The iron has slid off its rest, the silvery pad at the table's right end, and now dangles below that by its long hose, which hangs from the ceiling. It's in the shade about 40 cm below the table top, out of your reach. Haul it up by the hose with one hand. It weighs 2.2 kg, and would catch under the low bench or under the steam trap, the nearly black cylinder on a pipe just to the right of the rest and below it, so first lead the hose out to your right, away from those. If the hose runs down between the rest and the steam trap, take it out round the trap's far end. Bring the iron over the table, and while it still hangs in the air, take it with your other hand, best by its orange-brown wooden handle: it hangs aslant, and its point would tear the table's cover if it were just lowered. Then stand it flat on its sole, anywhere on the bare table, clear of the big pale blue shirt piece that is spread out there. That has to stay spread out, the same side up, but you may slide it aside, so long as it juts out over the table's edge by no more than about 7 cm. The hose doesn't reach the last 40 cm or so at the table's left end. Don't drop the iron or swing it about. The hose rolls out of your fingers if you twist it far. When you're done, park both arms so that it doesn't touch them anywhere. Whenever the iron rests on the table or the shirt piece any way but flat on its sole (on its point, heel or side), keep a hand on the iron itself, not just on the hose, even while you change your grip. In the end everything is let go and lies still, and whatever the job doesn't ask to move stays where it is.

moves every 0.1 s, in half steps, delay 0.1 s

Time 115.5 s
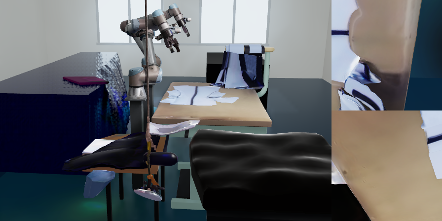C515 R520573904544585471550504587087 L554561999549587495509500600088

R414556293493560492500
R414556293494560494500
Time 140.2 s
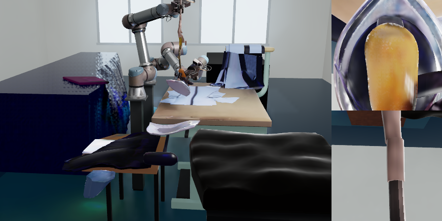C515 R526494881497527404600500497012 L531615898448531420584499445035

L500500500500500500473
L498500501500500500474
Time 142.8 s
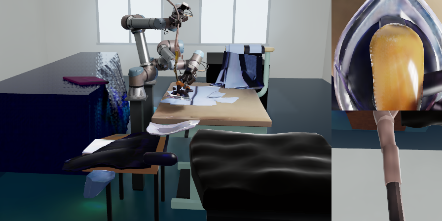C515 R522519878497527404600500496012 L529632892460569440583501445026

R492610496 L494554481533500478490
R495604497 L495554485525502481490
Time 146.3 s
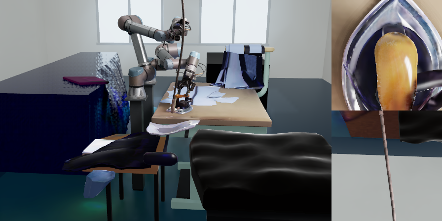C515 R522540892499528404600501499059 L531643893470584455584501445061

R511390614499480498500 L560370592
R510386613500478500500 L565370599496500501500
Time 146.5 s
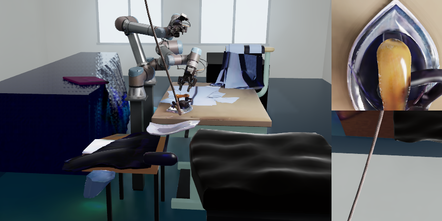C515 R522534899503528404600500503061 L534636898470584455584501445061

R510384613500478500500 L567372606
R510382613500476500500 L570374607494500502500
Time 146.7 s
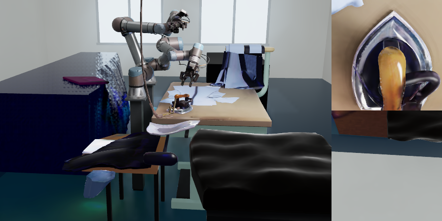C515 R523528906507528404600500507061 L538628904470583454584500445061

R510382613500476500500 L571374611
R510382613500476500500 L571374611495500504500
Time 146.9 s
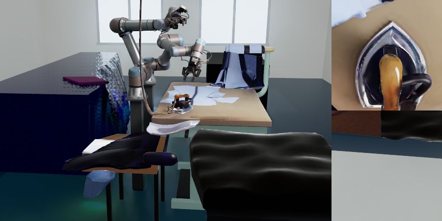C515 R524520913512528405599500512061 L542621910469583453584500445061

R510388606500478500500 L567382606
R508396599500480500500 L563388599
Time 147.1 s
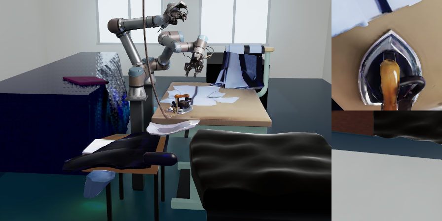C515 R525513920516528405599500517061 L546614916469582452584500445061

R505416578500484500500 L550410580496500501500
R503434560500488500500 L537428561
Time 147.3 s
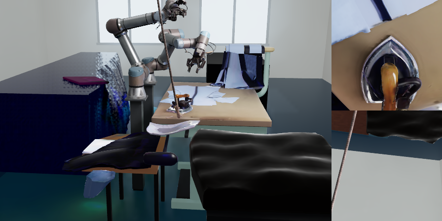C515 R526507926520528406598500521061 L550607922468582452584500445061

R503458539500492500500 L524452540
R501476523 L513470525
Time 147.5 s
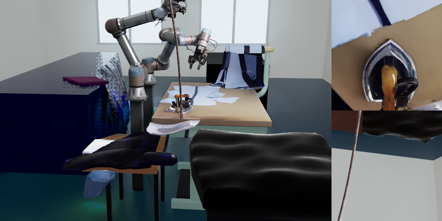C515 R526503930523528407597500524061 L552603926468581451584500445061

R502488512 L507482515
R502494506 L503488509
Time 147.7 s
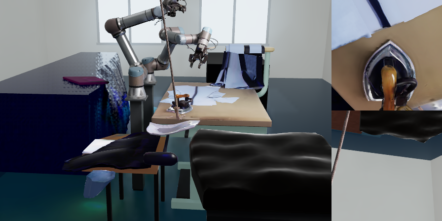C515 R526501931524528407597501525061 L553601928468581451584500445061

R501496504 L502492506
L501492504
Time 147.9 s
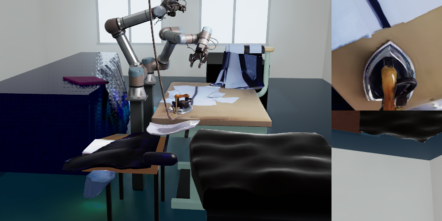C515 R526500932525528407597501526061 L554601928468581451584500445061

L501494502
L501496502
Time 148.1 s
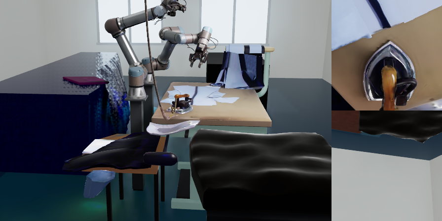C515 R526500932525528407597501526061 L554600929468581451584500445061

hold
hold
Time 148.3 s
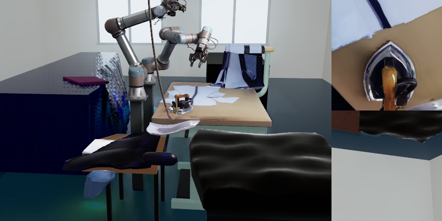C515 R526500932525528407597500526061 L554600929468581451584500445061

hold
hold
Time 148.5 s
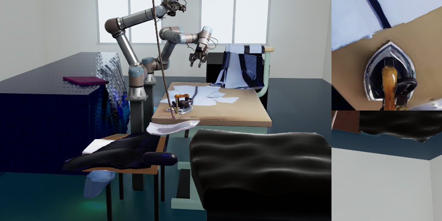C515 R526500932525528407597500526061 L554600929468581451584500445061

hold
hold
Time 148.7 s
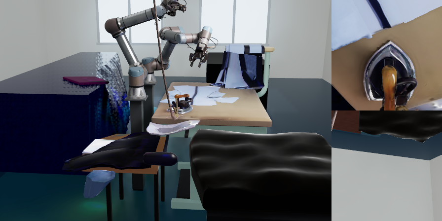C515 R526500932525528407597500526061 L554600929468581451584500445061

hold
hold
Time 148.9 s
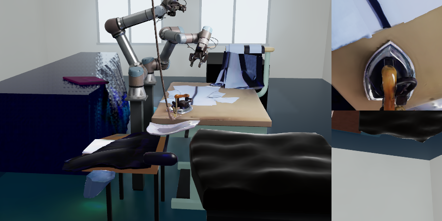C515 R526500932525528407597500526061 L554600929468581451584500445061

hold
hold
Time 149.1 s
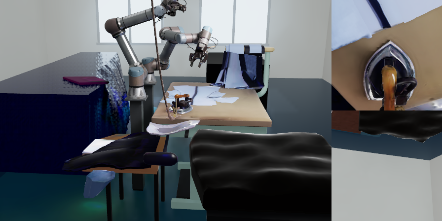C515 R526500932525528407597500526061 L554600929468581451584500445061

hold
hold
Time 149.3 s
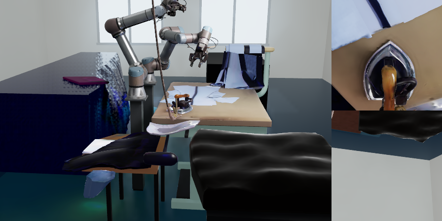C515 R526500932525528407597500526061 L554600929468581451584500445061

hold
hold
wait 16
done
